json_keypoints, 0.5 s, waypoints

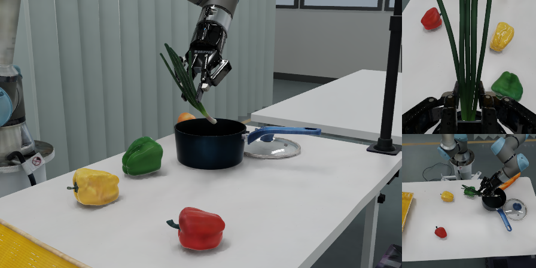R 361 -388 182, -49 -44 -75, -66 75 0, 28. Camera -99 -1384 403, 42 87 -27, 90 -43 0
{"arm": {"points": [420.1, -335.0, 272.3, 376.7, -405.9, 182.5, 345.0, -370.3, 182.4]}}

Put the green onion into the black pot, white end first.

{"arm": {"points": [441.7, -313.9, 206.2, 389.5, -373.7, 115.6, 376.2, -358.7, 115.6]}}
